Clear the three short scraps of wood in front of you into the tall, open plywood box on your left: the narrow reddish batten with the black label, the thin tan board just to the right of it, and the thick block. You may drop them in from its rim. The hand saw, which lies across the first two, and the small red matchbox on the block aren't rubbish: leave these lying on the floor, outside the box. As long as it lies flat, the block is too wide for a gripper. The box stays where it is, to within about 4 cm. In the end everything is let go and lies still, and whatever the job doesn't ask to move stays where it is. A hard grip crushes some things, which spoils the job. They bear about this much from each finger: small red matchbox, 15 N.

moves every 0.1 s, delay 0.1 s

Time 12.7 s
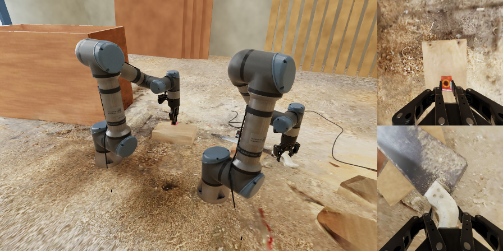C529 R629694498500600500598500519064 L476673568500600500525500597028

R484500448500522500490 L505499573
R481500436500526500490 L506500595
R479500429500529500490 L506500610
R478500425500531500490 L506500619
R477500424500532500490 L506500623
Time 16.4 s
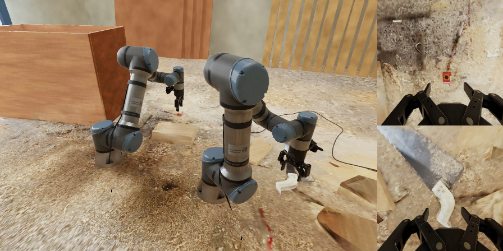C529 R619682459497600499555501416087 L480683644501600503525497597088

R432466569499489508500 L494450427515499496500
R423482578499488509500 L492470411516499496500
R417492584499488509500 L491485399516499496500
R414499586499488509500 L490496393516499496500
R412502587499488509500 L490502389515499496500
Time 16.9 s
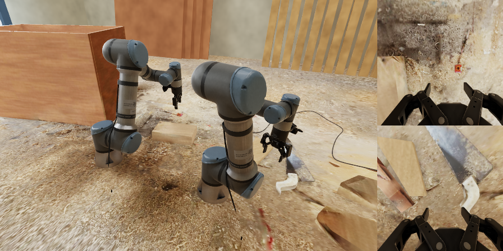C529 R598674481489599498564506424087 L478671619504598519524481595088

R412504587498488509500 L489505388515500496500
R411504587498488509500 L489507387515500496500
R411505587498488510500 L489507387515500496500
R411504588498488510500 L489508387515499495500
R411504589499488510500 L489507390515499495500
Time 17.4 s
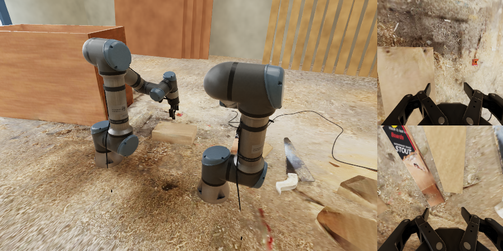C529 R571675508480598494573511432087 L476673585507594534523466591088

R411504589499488509500 L489507394515499496500
R411504589499488509500 L490506413512500496500
R411505589499488509500 L491504430510500497500
R411505589499488509500 L494503454506500498500
R411505589499488509500 L496501473504500499500
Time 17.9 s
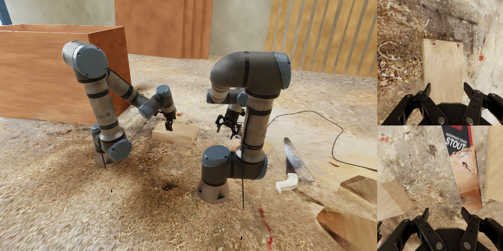C529 R545676534471595490579518442087 L474675558510588545521453586088

R411505589499488509500 L498500486
R411505589498488509500 L499500493
R412505589498488509500 L499500497
R412505589498488509500
R412506589498488509500
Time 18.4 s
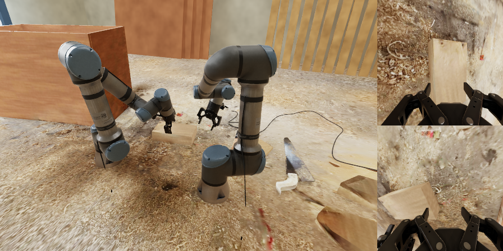C529 R519677561464592485584525452087 L473675554511588547521452585088

R412506589499488509500
R414506587499488509500
R416506584499489509500
R429505570499490508500
R442505556499492506500
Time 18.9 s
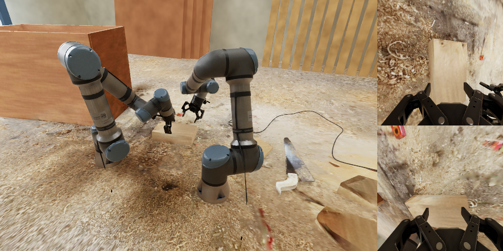C529 R493678588458588479587532462087 L473675554511587547520452585088

R461504537499495504500
R476503522499497503500
R487502512
R493502505
R496501502
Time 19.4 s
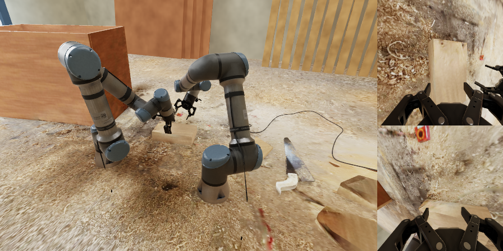C529 R484678597456587476587535465087 L473675554511587547520452585088

R497501501
R498501500
hold
hold
hold
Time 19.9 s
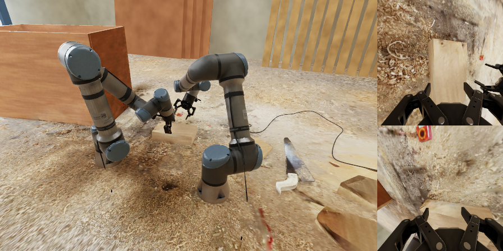C529 R483679597455586476587535465087 L473675554511588547520452585088

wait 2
R500508495500500499460 L501507503
R499515491500500499460 L502513506
R498525485500500499460 L502520508
R498533481 L502526509
R497535479500500500460 L502529508
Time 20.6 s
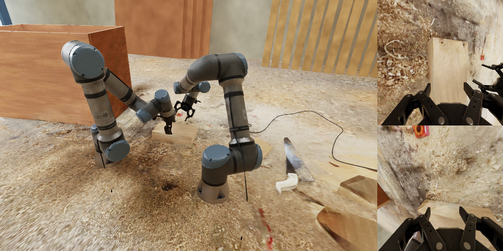C529 R483683594456586476587535465064 L474678556511588547520452585088

R497536479500500500460 L501531508
R497532482500500500460 L501530507
R497527485500500500460 L501528506
R498519489500500500460 L500520504
R498512492500500500467 L500513503
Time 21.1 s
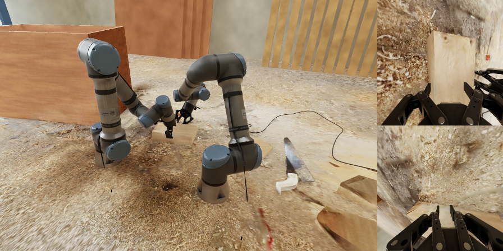C529 R482692589456587476587535465018 L474687558511588547520452585088

R499507494500500500482 L500507503
R499503496499500500492 L500503503499500500500
R499502497498500501495 L500500503
R499501497 L501499503498500500500
R499501497 L501498504
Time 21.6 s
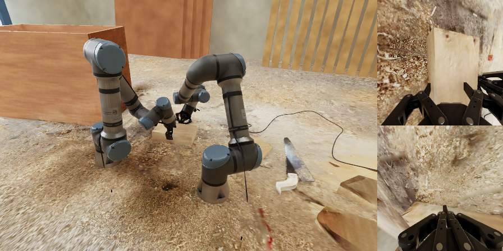C529 R482694587456586475587535465000 L474689559511588547521452585088

R500500498498500501500 L501496504497500500500
R500500499497500501500 L501496504497500500500
R500500499496500501500 L501495505497500501500
R500500500495500501500 L501494505496500501500
R501500500495500501500 L502493506496500501500
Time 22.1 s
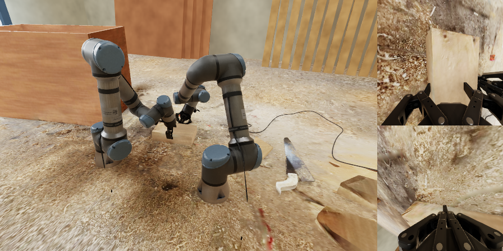C529 R482694587455585473587534465000 L474688560510590543521456587088

R501500500493500501500 L502491507495500501500
R501500501492500502500 L502489507494500501500
R501500501491501502500 L502487508493500501500
R500501501490501503500 L502486508493500501500
R500501502489501503500 L503485509492499502500
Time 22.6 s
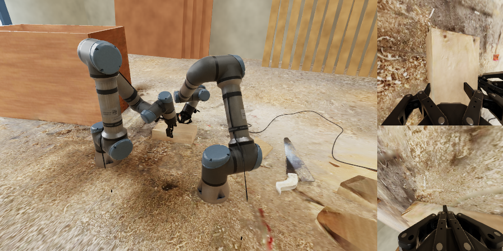C529 R482694587454582467586533462000 L475686561508593537522462590088

R500501502488500503500 L503485510491499502500
R500501503487500503500 L503484511489499502500
R501501504485500504500 L503482512488500502500
R501501504484500504500 L503482513487500503500
R501500504484500504500 L504482514487500503500
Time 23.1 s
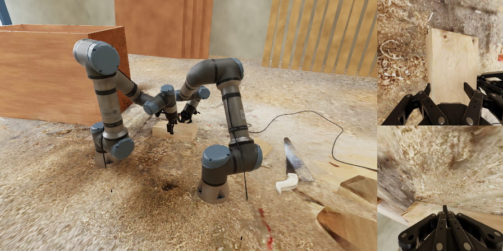C529 R482695588451576456585530458000 L475683563506596526523474594088

R508497510488500503500 L504482515485500503500
R516493515492500502500 L504482515484500503500
R535483530495500501500 L504483516483500504500
R553476543 L504484516481500504500
R574467544 L504484517481500505500
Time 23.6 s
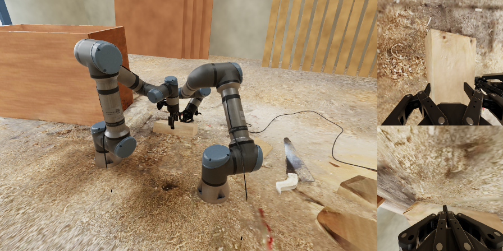C529 R487692593450570449585528455000 L476678567502600509523491597088

R590461541 L504484518480500505500
R600459517505499496500 L504485519480500505500
R605459494510497491500 L505486520480500505500
R603462466513495488500 L505487521480500505500
R600462447516494485500 L505488521480500505500
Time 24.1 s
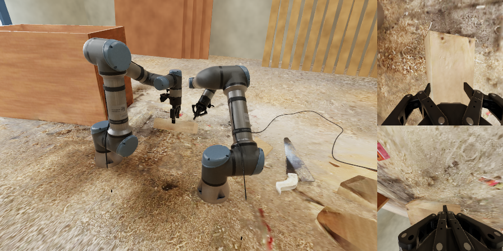C529 R514681600453573451586526457000 L478673573497599488523512596088

R596465432517494484500 L505489521480499505500
R592467424517494484500 L505491522480499505500
R590469419517494484500 L505492522480499505500
R589470416517494484500 L505493523480500504500
R586471417517494484500 L506493524484500503500
